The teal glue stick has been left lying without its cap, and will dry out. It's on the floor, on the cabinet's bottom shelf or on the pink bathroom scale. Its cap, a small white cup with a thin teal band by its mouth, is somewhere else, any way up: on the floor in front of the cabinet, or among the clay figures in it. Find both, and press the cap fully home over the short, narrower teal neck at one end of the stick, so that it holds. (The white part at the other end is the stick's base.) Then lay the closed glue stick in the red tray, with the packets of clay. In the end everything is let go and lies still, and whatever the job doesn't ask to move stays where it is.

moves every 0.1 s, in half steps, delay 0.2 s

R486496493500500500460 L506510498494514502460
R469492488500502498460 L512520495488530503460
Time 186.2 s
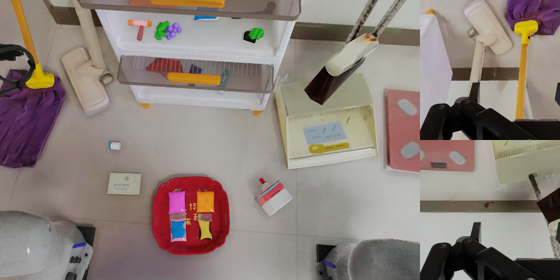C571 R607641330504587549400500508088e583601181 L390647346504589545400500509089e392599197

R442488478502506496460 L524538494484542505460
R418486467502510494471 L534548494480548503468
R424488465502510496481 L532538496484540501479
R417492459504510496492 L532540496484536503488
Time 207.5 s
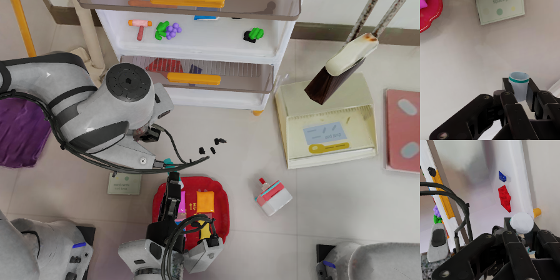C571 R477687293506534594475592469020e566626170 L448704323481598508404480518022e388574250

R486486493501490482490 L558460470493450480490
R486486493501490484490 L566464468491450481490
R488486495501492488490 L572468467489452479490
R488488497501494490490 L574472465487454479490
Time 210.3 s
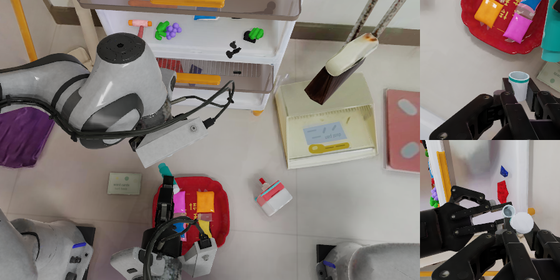C571 R475684291504533594489594467020e567622171 L471693311508599486413500452021e387574248

hold
R506504506 L492498499
R513506509 L484496495
R513506509 L484496495
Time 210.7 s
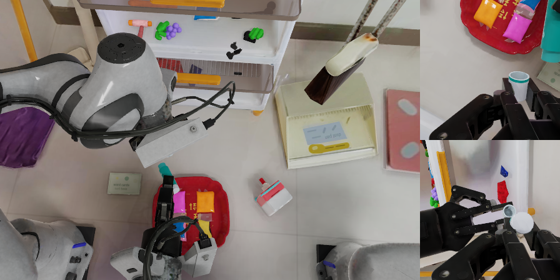C571 R475684291504533594489594467020e567622171 L471693311508599486412500453021e387574249

R515508511 L479494489
R517510513 L477492487
R515510511 L477492487
R511510511 L481492487
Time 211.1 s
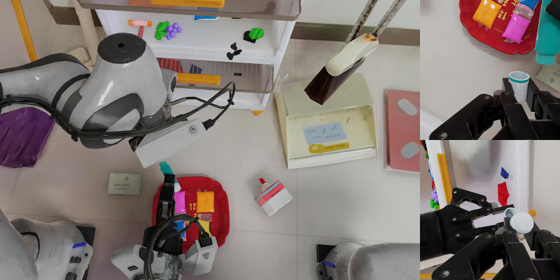C571 R476684292505533594489594467020e567622171 L471693311508599486412500453021e387574248

R505510512 L483494485
R501510512 L485494485
R499512514 L487494483
R497512514 L489496481
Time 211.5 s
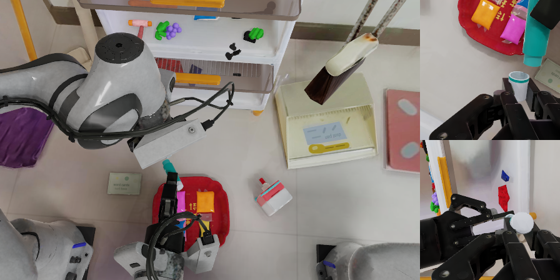C571 R477685293506533594489594468020e566622171 L471693310508599486412500453021e386574247

R495512516 L491496479
R495512518 L493496478
R493512518 L492494476
R493512518 L492494476
R493512518 L492494476
R493512518 L492494476
R493512518 L494496476
R493510516 L494496476
R491510517 L494496476
R489508515500494502490 L494494476
R487506509500492502490 L497494480
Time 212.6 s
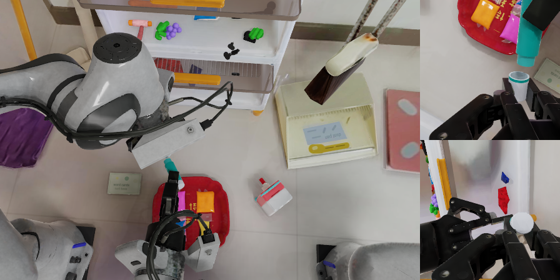C571 R478686294507533594489594468020e566622171 L470692310508599486412500453021e385575247

R492502503 L495498490
R498500496 L496500498
R502500496
R506500498
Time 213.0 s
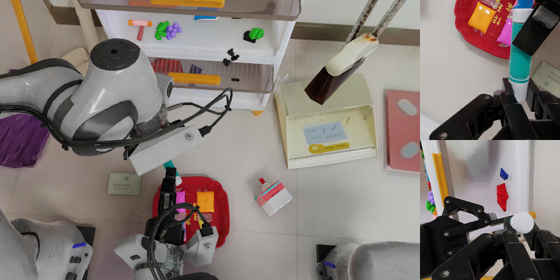C571 R476686296504534594489594467020e564622172 L470692307508599486412500453021e383575245

R506498500 L502500504
R506498500 L504500506
R506498500 L504500506
R506498500 L502500504
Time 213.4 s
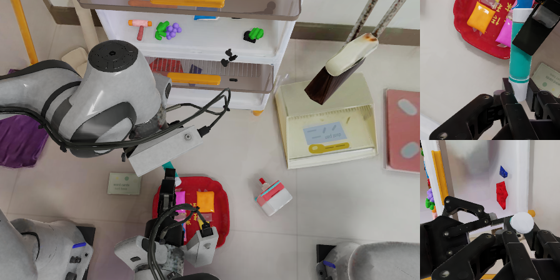C571 R476687296503534594490594467020e564622172 L469692306508599486412500452021e382575244

R504498500 L502500504
hold
hold
hold
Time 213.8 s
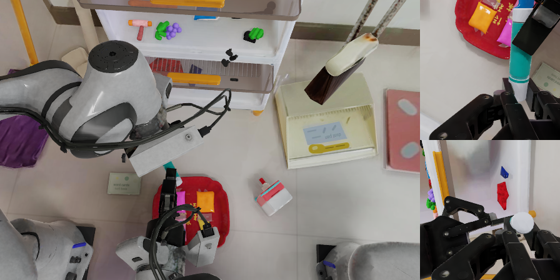C571 R476686296503533594490594467020e564623171 L470692307508599487412501452021e382575244

R505498512500504502490 L505500492500502500490
R508498526500506502490 L515500479500506500490
R510496535500508502490 L522498467500510500490
R513494545500510502490 L527496454500512500490
R511494545500510502490 L523498452498512502490
R509496542500510502490 L519498455496510502490
R507496540500508502490 L515500453494508502490
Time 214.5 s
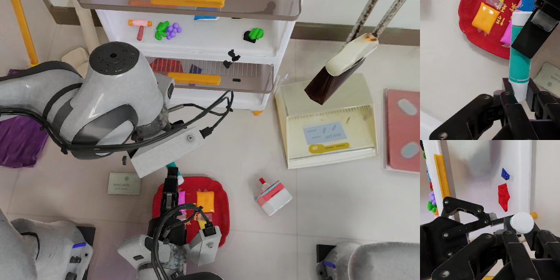C571 R477686297504533594489594468020e564623171 L471691307509599488411503454021e382575244

R507496540500508500490 L515500453494508504490
R507496540500508500490 L515500453494508504490
R507496540500508500490 L515500453494508504490
R507496540500508500490 L515500453494508504490
R502498530500506500490 L508502461494506504490
R498498524 L504502470494504504490
R495500518500504500490 L500504474494502504490
R495500516 L498504476494502504490
R493502512500502500490 L495504480494500504490
R490502507498500498490 L491504487494498504490
R488504503 L489506491494498504490
R486504499 L486506495494496504490
R488504497 L486506497494496502490
R488504497 L486506497496496502490
R490504497 L486506499
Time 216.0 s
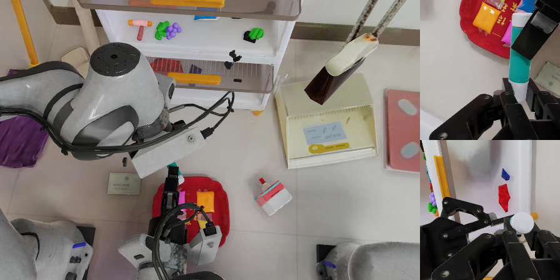C571 R477686297504533594489594468020e564623171 L471691307509599488412503453022e382575244

R490504497 L486506497
R490504497 L486506497
R490504497 L486506497
R490504497 L486506497
R490502497 L488506499
R492502499 L490504501
R494500500 L492502503
L496500502
hold
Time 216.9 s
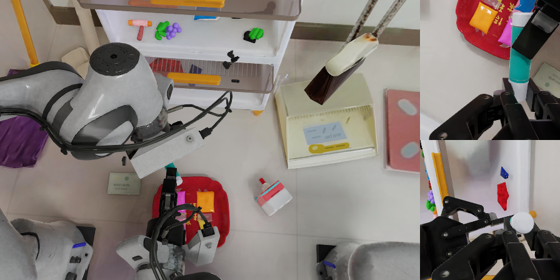C571 R476687296503533594489594467020e564623171 L470692306508599487412501452022e382575244

hold
R502498496
R504498496
R504498498
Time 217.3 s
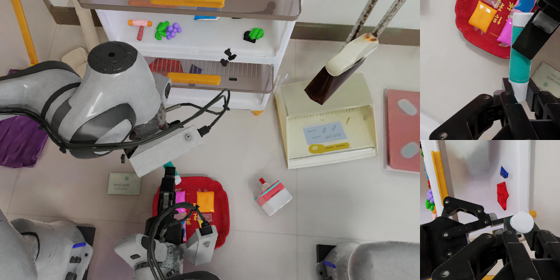C571 R475687297504533594490594467020e563623172 L469692307508599487413501451022e382575244

R502498498
hold
hold
hold
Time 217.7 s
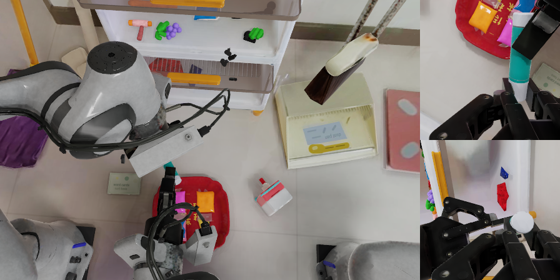C571 R476687297504533594490594467020e563623172 L469692306509599487413501451021e382575244

hold
R502500498500498500528
R502500498500498500528
R502500498500498500528
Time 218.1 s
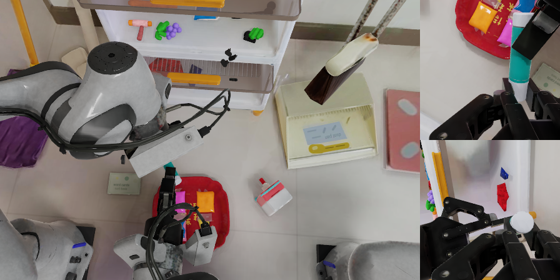C571 R476687297505533594490594467020e563623172 L470692306509599487413501451021e382575244

R502500500500498500519
R502500500500498500510
hold
hold
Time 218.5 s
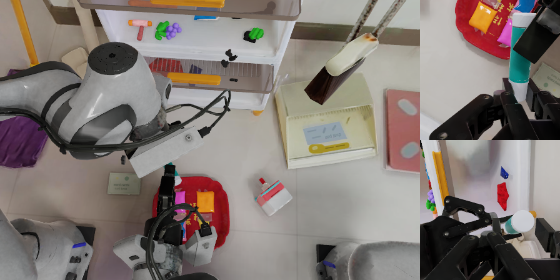C571 R475687296504533594490594467047e563623172 L470692306509599487412501452021e382575244

R504502502
R504502502
R504502502
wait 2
R502492474 L500502502
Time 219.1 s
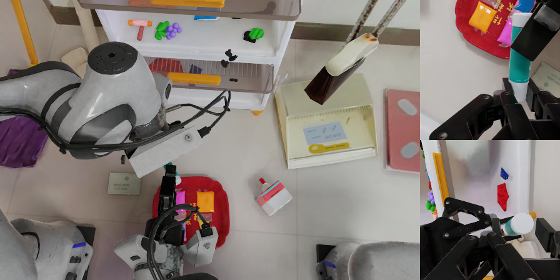C571 R476687296504533594490594467048e564623171 L470692306509599487412501452021e382575244

R509484445 L498502502
R510482439 L498504500
R534482430498506504500 L498506500
R551484427497510508500 L498508500500502502490
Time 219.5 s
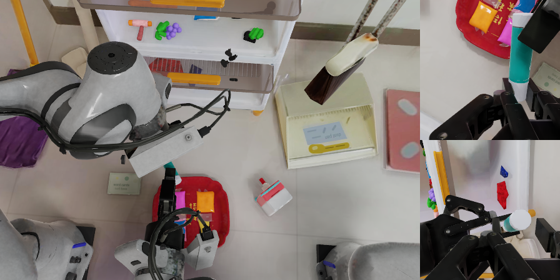C571 R476686293503533594490594467048e567623171 L470692307509599487412502452021e382575244

R565484426495516512500 L498512502
R553490445495514510500 L498512502
R559494448495514514500 L500518500504504502490
R567496452493516516500 L502522498506508504490
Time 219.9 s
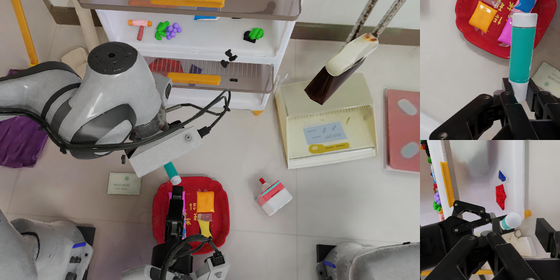C571 R481682283503534594488593466048e578620169 L470692307509599487412501452021e382575244

R579496447493520518500 L502528496508510503490
R563496458495516516500 L500522498506508504490
R567498454495516516500 L505532492510510505490
R575498455495516516500 L511538487512514507490
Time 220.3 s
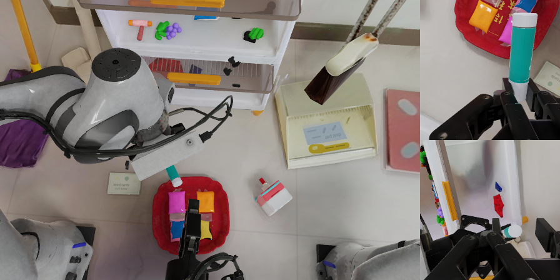C571 R489681276506537593481591464048e589619169 L470695306508599489411502455021e384575245

R585496450495518516500 L517548481517518509490
R566496462497514514500 L513540483512514507490
R570496459497514514500 L519548479512516507490
R576496461497514516500 L526556474517516509490
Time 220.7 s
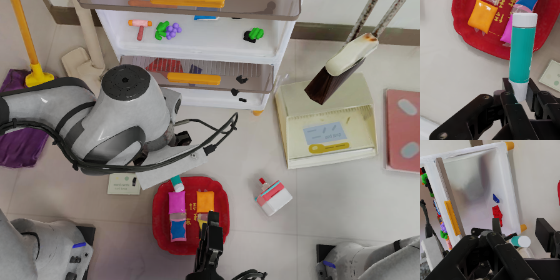C571 R499681269508540591475589463048e601617171 L472699305506600494408503460021e387575245

R587494456497516516500 L534568468519520509490
R568494466499514514500 L526554470515514509490
R570492465499512514500 L528558464513516509490
R576490467499514516500 L528560464514518507490
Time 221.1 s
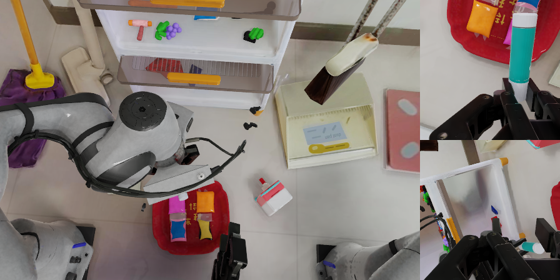C571 R509681264511544589469587461048e612616175 L476706302504600500405504469021e392574248

R588488464499516518500 L533568458518522507490
R568486472503512516500 L524554464512516505490
R543486481505508514500 L522556461512516505490
R520486493507506512500 L518552465512516505490
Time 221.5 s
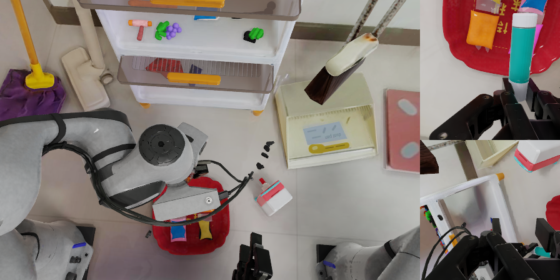C571 R519682258513547587465584460048e623616180 L480714297501600507402503480021e399573252

R510486499505508510500 L516552465512516505490
R506486502505510508500 L514550467510514503490
R506488500503508508500 L511536477506508502490
R502488500504508506500 L507532488506504502490
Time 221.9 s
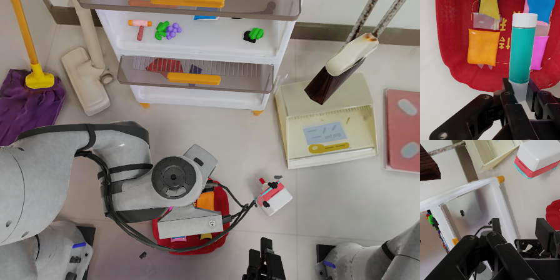C571 R523681257512547588463584460048e630617183 L483721291500599513401501490021e406574255

R500490498502504504500 L506528494506504502490
R498494496 L506526498506504502490
R496496494 L508526495
R496500494 L510524495504502500490
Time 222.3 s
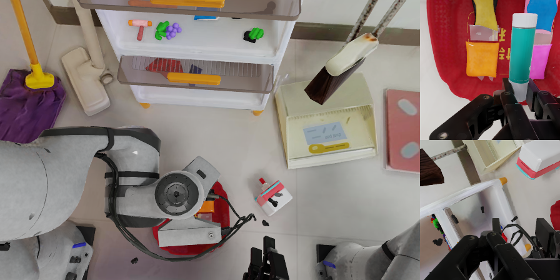C571 R524680258513546588459583462048e630619182 L483726289500599516400500495021e411574259

R498502496 L512524497
L512524497504502500490
L512520497
R500504500 L512514497
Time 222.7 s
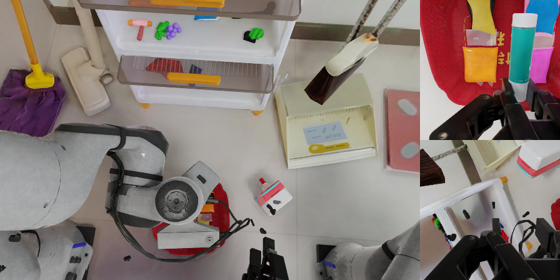C571 R523679257513546588459583463048e630620182 L482729288500598517400500498021e414575262

R500504498 L512508499
L510504501
L510502503
L508502501
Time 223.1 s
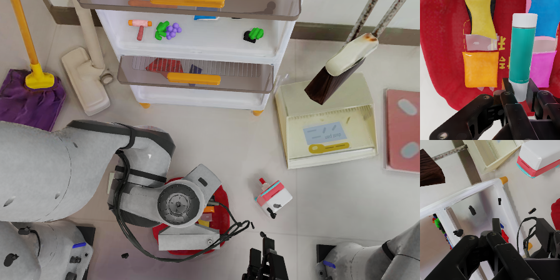C571 R523679257513546588459583463048e630620182 L483731287499598518400500499021e416576264

L504502502
hold
hold
hold
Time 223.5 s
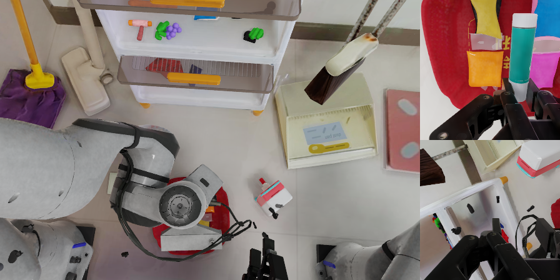C571 R523680257513546588459583463048e630620182 L484731287500598518400500498021e417576265

hold
hold
hold
hold
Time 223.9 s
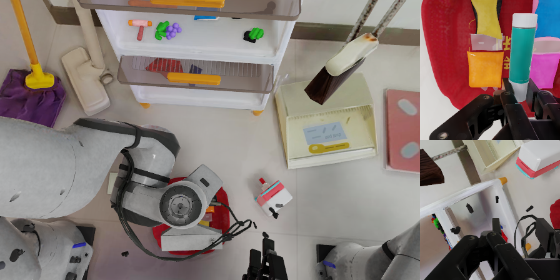C571 R523680257513546588459583462048e630620182 L484731288500598518400500497021e417576265

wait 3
L496512500
L496522502
L494528502
L500526498
L504526496
L508524494
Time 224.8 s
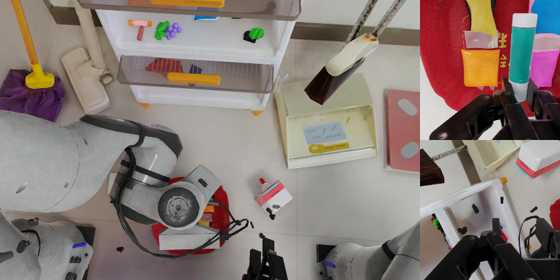C571 R523680257513546588460583462048e630619182 L482734289499598520400499498021e418577268

L508524494
L508522494
L509520491
L509518489
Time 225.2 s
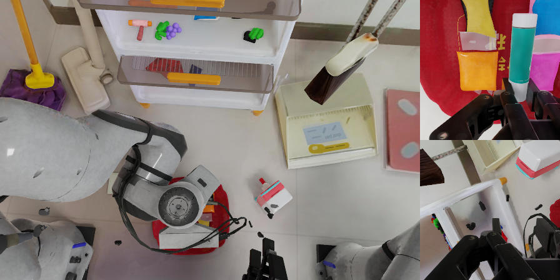C571 R523680257513546588460583462048e630619182 L482736289499598520400499498021e421578271

L509514489
L509510489
L509506489
L509504487
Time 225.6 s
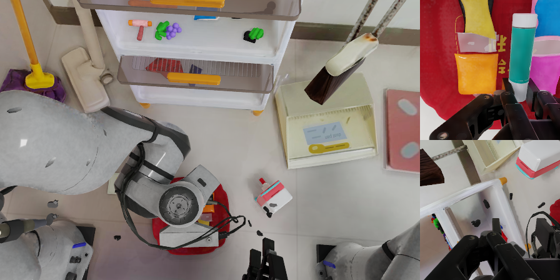C571 R523680257513546588460583462048e630619182 L482738290499598520400499498021e423579273

L509504487
L507504488
L507504490
L503504492
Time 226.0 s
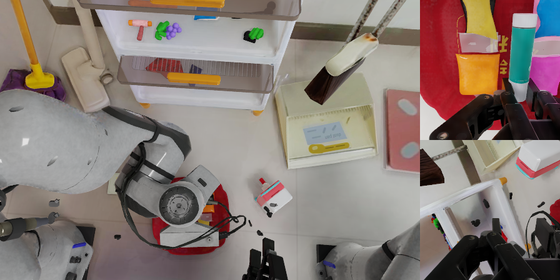C571 R523680257513546588460583462048e630619182 L482738290499598519400500498021e423579273

L502504494
L500502496
hold
hold
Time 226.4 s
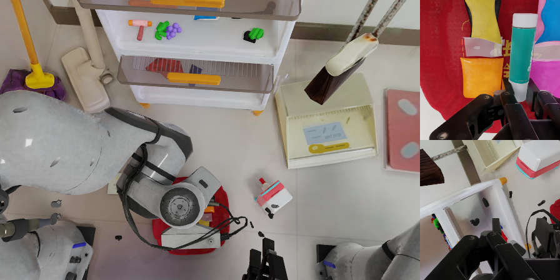C571 R523680257513546588460583462048e630619182 L483739289500598519400500498021e424580274

hold
hold
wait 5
L496500500500500502514
L496500500500500502510
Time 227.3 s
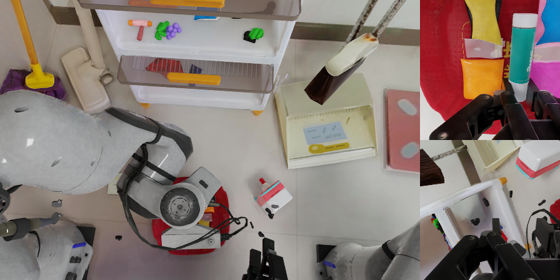C571 R523680257513546588460583462048e630619182 L484739288500598518400500498021e424580274

L496500500500500502510
hold
hold
hold
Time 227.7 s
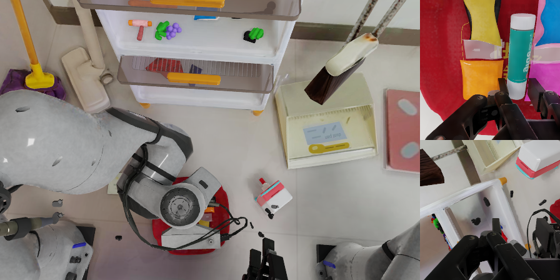C571 R523680257513546588460583462048e630619182 L483739288500598518400500498032e424580274

hold
hold
hold
hold
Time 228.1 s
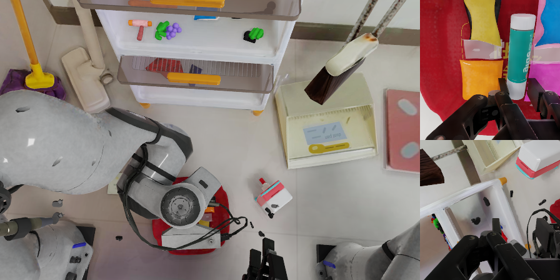C571 R523680257513546588460583462048e630619182 L483739288499598518400500497031e424580274

hold
L500478502
L500458502
L500422500
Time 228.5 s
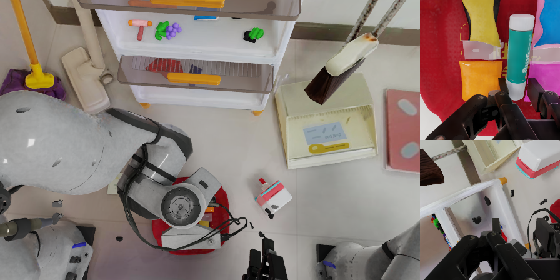C571 R523680257513546588460583462048e630620182 L483739288499598518400499497031e423579273

L498392504
L494360506508502495528
L492338506510504493528
L492370506512504493526
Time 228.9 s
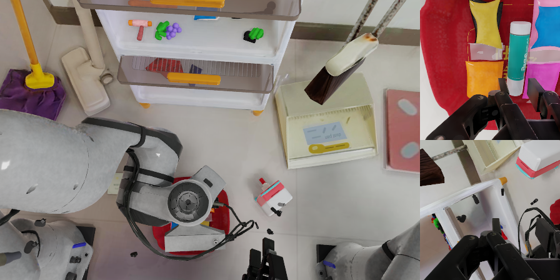C571 R523680257513546588460583462048e630620182 L484732286496599514400497496033e418577266

L494410506509504491516
L493454508508502494507
L493482510
L497494510
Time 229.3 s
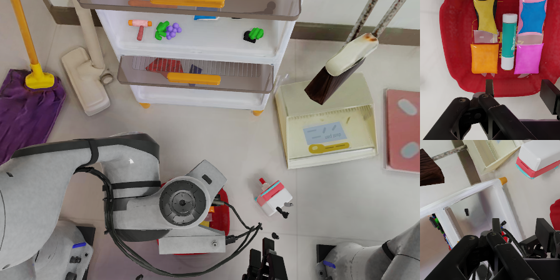C571 R523680257513546588460583462048e630620182 L484715285498598517400498498060e402574250

L501494510
L505494508
L504494504
L506494502
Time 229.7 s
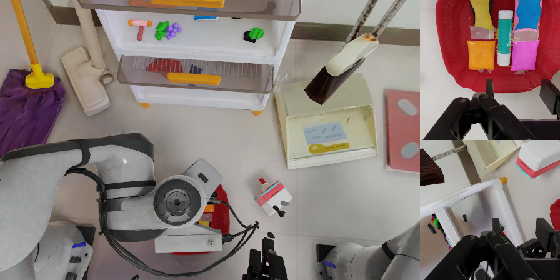C571 R523680257513546588460583462048e630620182 L483715286498598518400498498060e400574248

L506494500
L504496502
hold
hold
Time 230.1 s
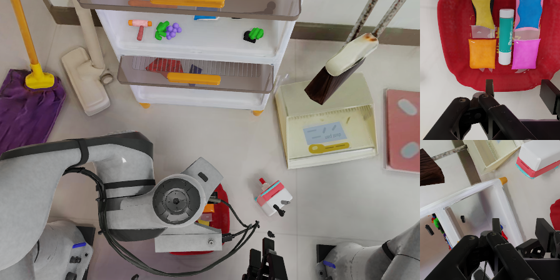C571 R523680257513546588460583462048e630620182 L483714286499598518400499498060e399574248

hold
hold
hold
hold
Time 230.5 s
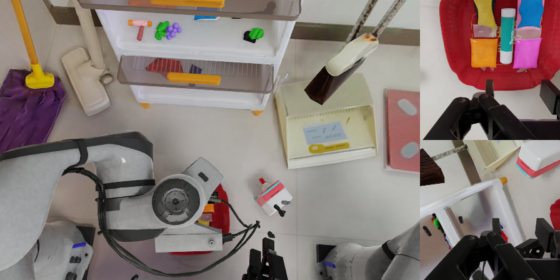C571 R523680257513546588460583462048e630620182 L483714286499598518400500498060e399574248

hold
hold
hold
hold
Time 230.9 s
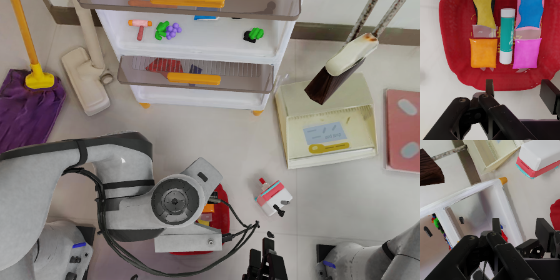C571 R523680257513546588460583462048e630620182 L483714286499598518400500498060e399574248

hold
hold
hold
hold
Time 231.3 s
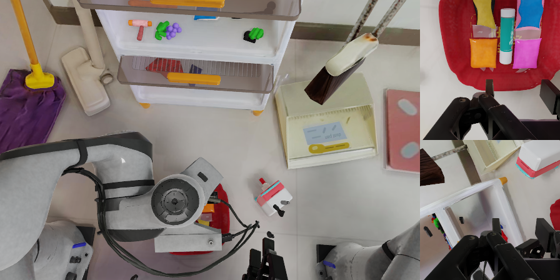C571 R523680257513546588460583462048e630620182 L483714286499598518400500498060e399574248

hold
